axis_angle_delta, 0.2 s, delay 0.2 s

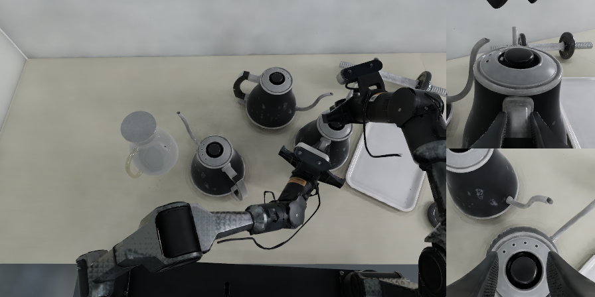R 383 -250 243, 49 18 -85, 34 -94 -1, 40. L 320 -218 151, 83 -50 -26, -52 -86 0, 19. Camera 4 -2 869, 40 4 -92, 3 -100 -3

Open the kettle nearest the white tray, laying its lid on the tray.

right position: -1.2 -0.4 -0.2; rotation: 0.00 1.00 -0.04 0.5; gripper: 4.1
left rotation: 0.76 -0.25 -0.60 0.1; gripper: 0.0
